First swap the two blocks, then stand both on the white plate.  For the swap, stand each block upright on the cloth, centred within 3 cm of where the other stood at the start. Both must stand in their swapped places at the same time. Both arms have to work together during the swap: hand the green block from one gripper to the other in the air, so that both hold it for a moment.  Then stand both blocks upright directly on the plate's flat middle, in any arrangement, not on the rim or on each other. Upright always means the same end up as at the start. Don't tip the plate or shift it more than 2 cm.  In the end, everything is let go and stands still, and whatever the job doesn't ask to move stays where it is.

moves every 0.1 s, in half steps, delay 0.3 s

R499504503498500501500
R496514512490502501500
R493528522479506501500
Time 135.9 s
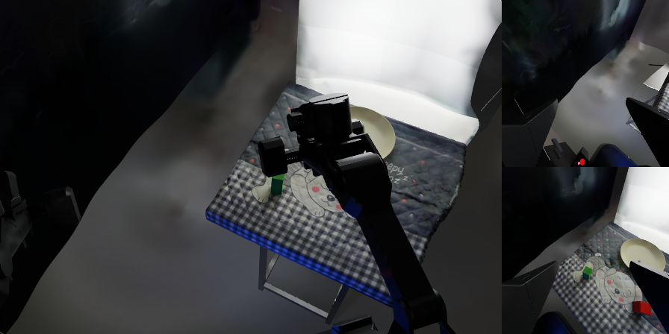C555 R519668383477560576596500529087 L402667347478563574596501528087

R490542531471510502500
R488556538463512502500
R485570541458514500500
R483580542453518499500
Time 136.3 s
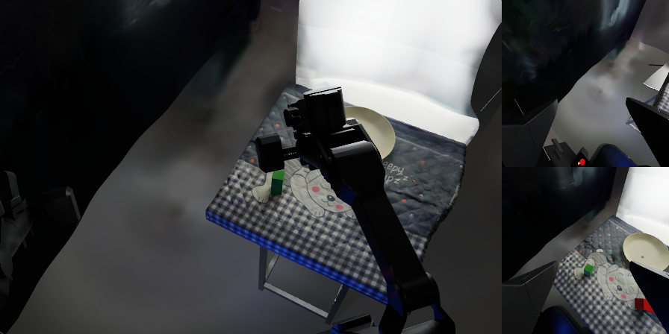C555 R518671385477565572596502528087 L402667347478563574596501528087

R486590539451520498500
R488596534450522496500
R488598527451522494500
R491596522453522493500
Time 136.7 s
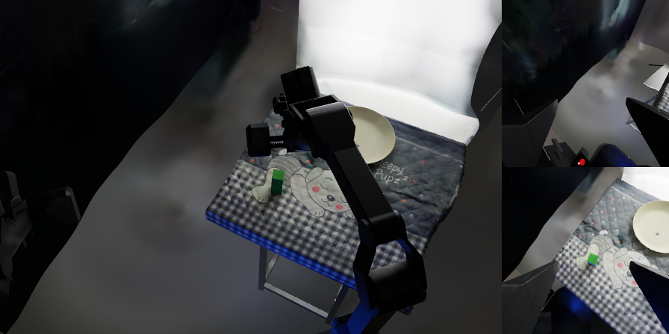C555 R515684393483583553598509517087 L402667347478563574596501528087

R494592515457520492500
R496584508463518492500
R497570503470516492500
R498552501477512493500
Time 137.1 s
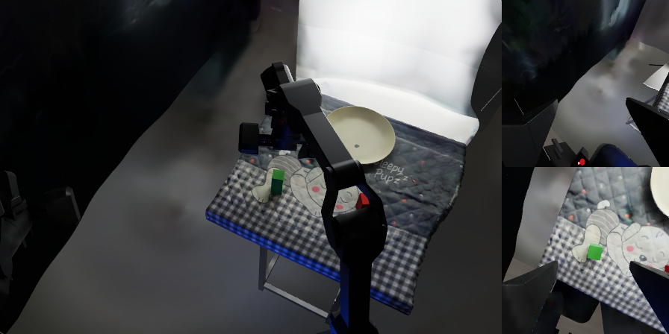C555 R512704398493597523600508499087 L402667347478563574596501528087

R500530500488506496500
R502512499
hold
hold
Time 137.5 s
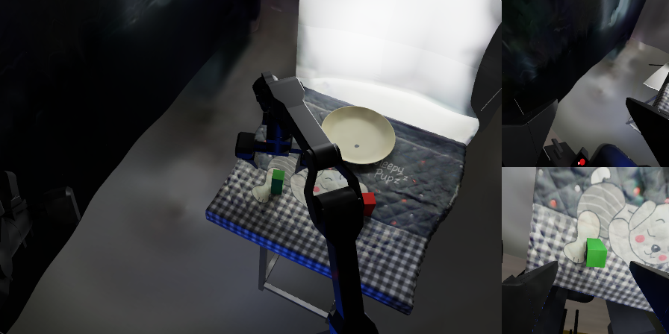C555 R512720399500600500599500487087 L402667347478563574596501528087

hold
hold
R504510501500504500464
R508522499500508500464
R510526499500510500479
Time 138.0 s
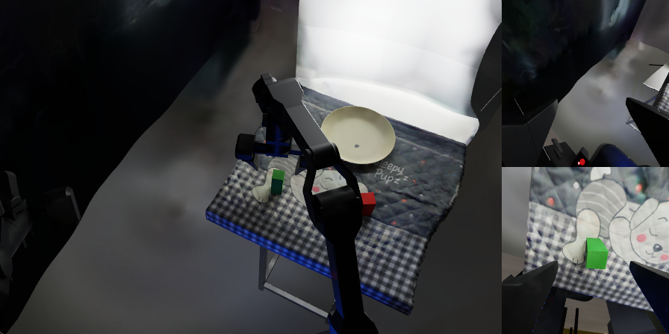C555 R512721399501600499599499487087 L402667347478563574596501528087

R506526500500506500500
R503526501500504500505
R500526500
R500518500
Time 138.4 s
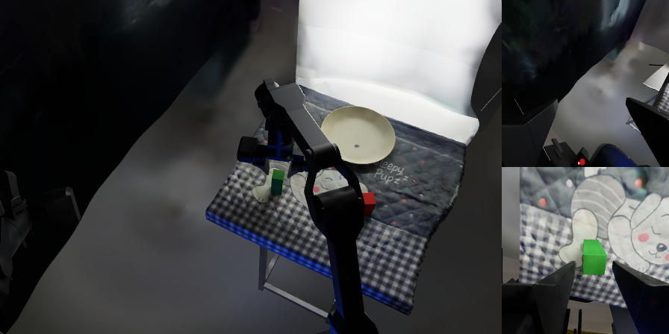C555 R513724398501600499598499482049 L402667347478563574596501528087

R500512500
R499510498
R500506500500500500465
R499504498499500498465
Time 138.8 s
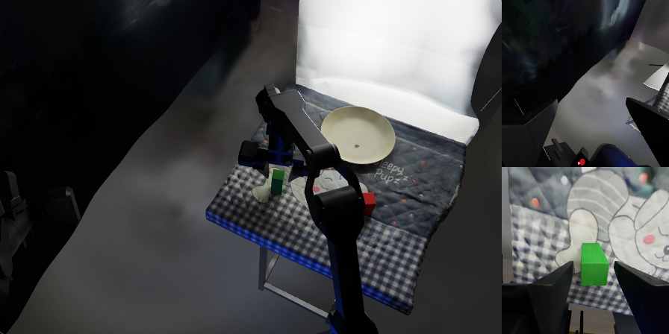C555 R513728399501600499598499481049 L402667347478563574596501528087

R500500500500500500479
R500500500498500501492
R500500500498500501492
R500500500500500500492
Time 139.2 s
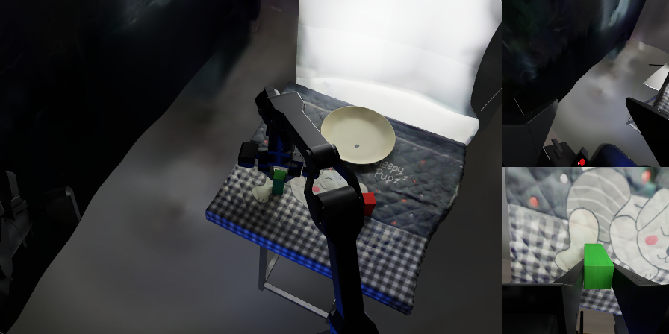C555 R513729398501600499598499481024 L402667347478563574596501528087

R500462500
R500424500
R502442499
R499480498
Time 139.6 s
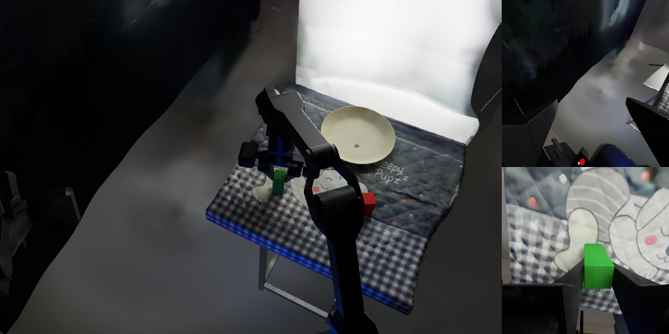C555 R513729399501600499598499480024 L402667347478563574596501528087

hold
hold
hold
R503500497500502500490
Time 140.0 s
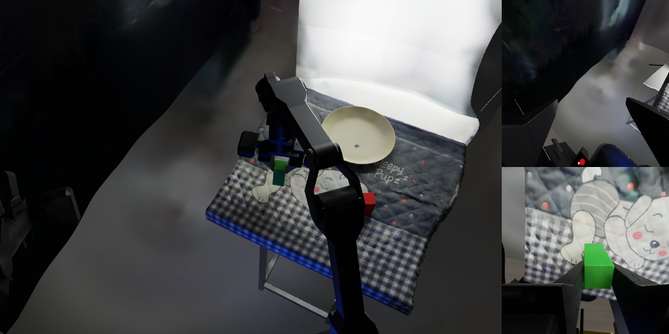C555 R513720399501600499598499480024 L402667347478563574596501528087

R512494485500510500490
R527488469500522500490
R539484455500532500490
R547484441500536500490
R548486430500540500490
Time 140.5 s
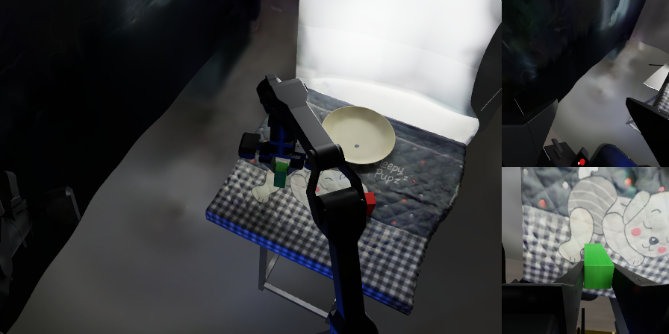C555 R515719397501600499597499476024 L402667347478563574596501528087

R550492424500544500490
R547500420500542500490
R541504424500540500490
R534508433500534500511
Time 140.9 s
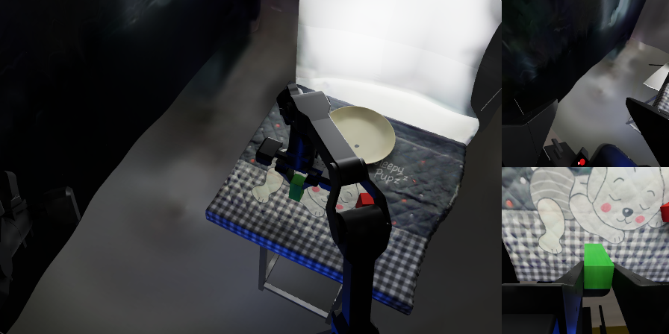C555 R524716385501600499588498452024 L402667347478563574596501528087

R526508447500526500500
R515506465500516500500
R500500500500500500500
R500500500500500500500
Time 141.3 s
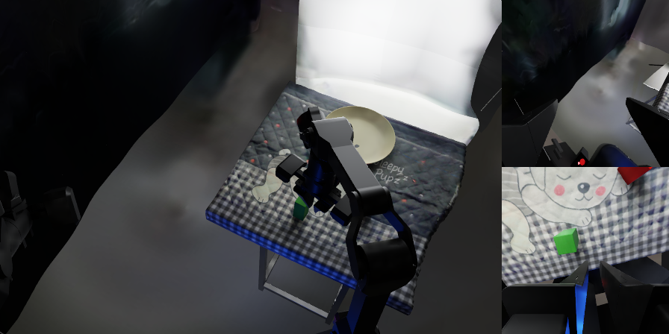C555 R532717371501600499572498431014 L402667347478563574596501528087

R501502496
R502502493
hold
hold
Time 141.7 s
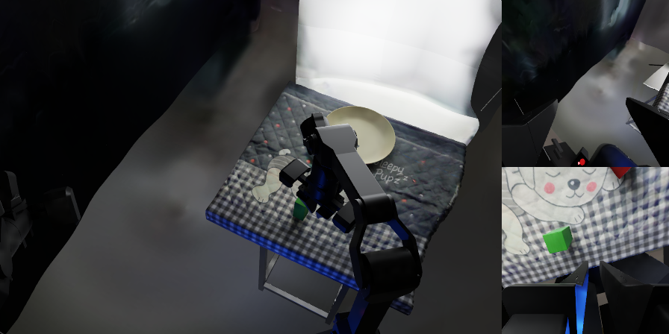C555 R533717369501600499571498429014 L402667347478563574596501528087

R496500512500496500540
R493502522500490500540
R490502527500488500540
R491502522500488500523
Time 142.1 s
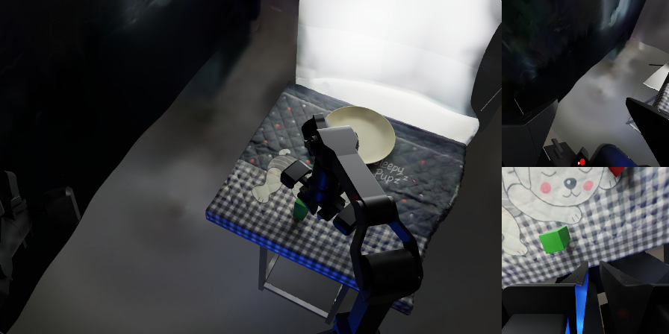C555 R533717368501600499570498428014 L402667347478563574596501528087

R490502520500490500509
R491504518500492500500
R493502517500492500500
R494502515500492500500
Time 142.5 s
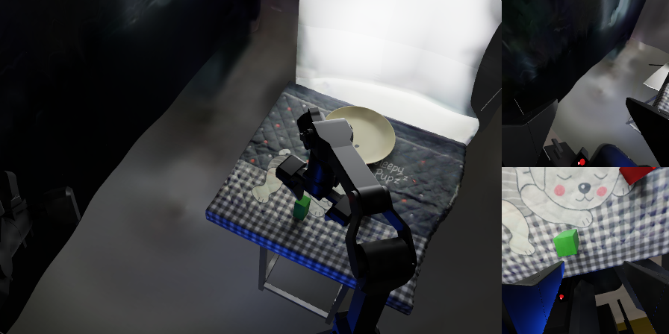C555 R531718373501600499575498434072 L402667347478563574596501528087

R494502513500492500500
R494502513500494500500
R495500510
R496502508500496500500
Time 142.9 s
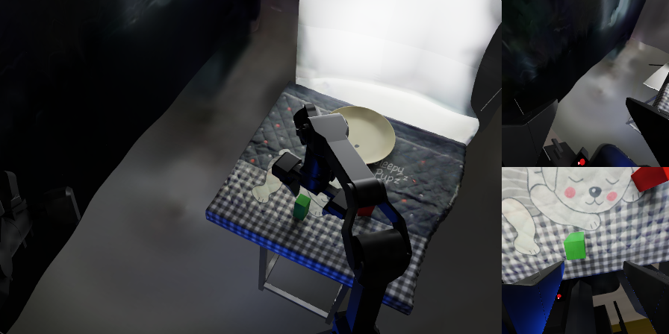C555 R530718376501600499578498438072 L402667347478563574596501528087

R496502508
R497500510500494500500
R497500510
R496502508500496500500
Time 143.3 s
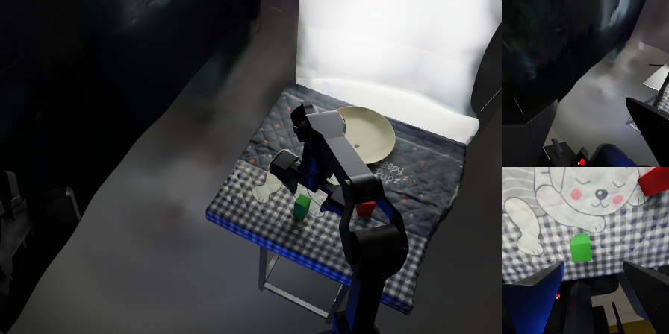C555 R529719378501600499580498440072 L402667347478563574596501528087

R494502508500496500500
R496502508500494500500
R497502510
R497500510500496500500
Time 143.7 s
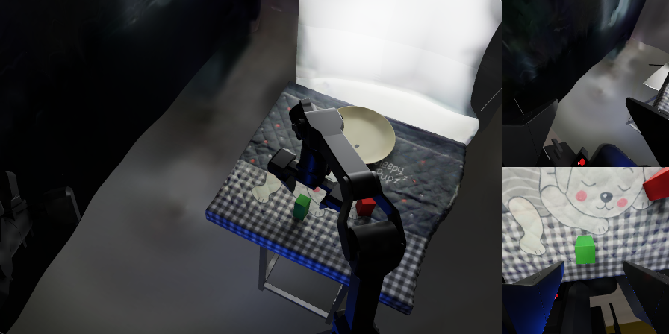C555 R528719379501600499582498442072 L402667347478563574596501528087

R497502510500496500500
R496502508
R497502503
hold
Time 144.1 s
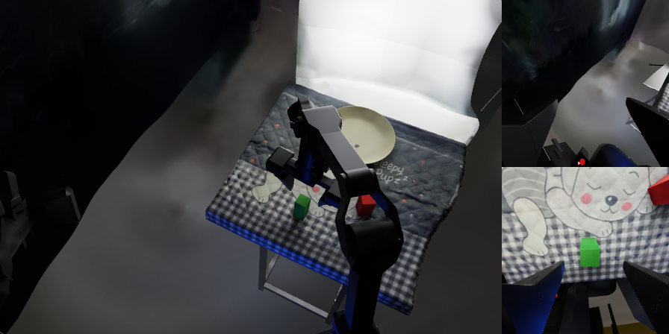C555 R528719381501600499583499445072 L402667347478563574596501528087

hold
hold
hold
R498512501500498500479
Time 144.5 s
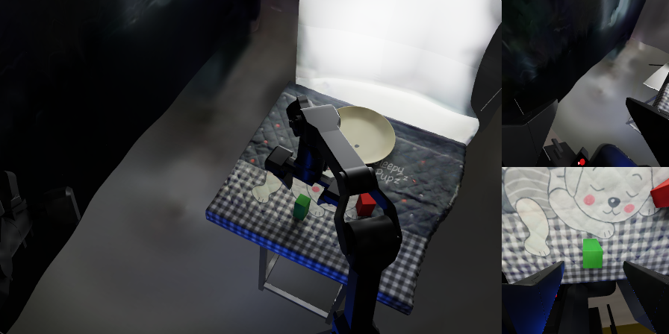C555 R527719382501600499584499446072 L402667347478563574596501528087

R498524501500498500479
R498530501500498500491
R499530503500498500509
R498528501
R498526501
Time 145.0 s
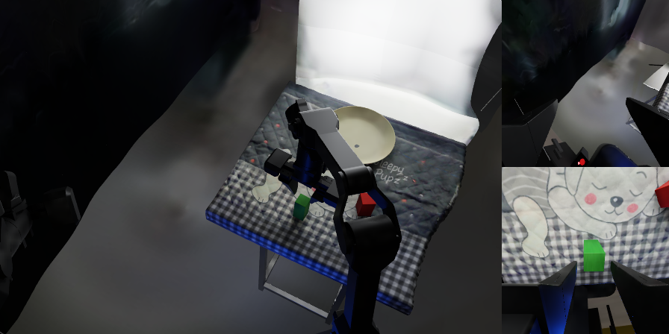C555 R527722382501600499584499446047 L402667347478563574596501528087

R499518498
R500512500
R500510500
R500506500500500500466
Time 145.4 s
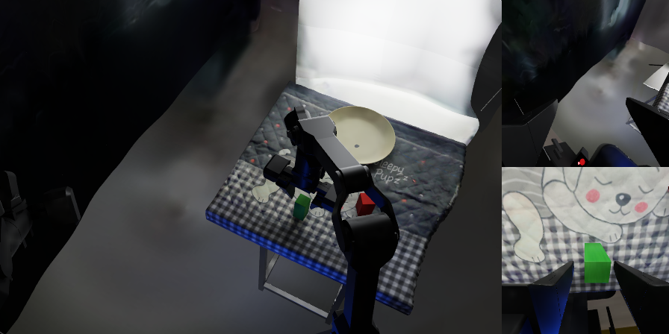C555 R527727382501600499585499447049 L402667347478563574596501528087

R500502500500500500466
R500500500500500500479
R499500498500500500491
R500500500500500500492
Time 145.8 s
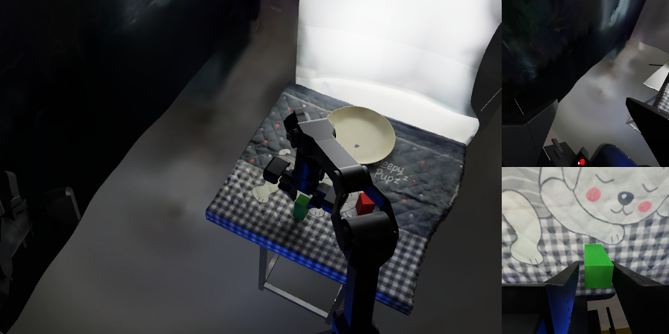C555 R527729382501600499585499447030 L402667347478563574596501528087

R500500500500500500492
R500462500
R500424500
R500442500
R502482499
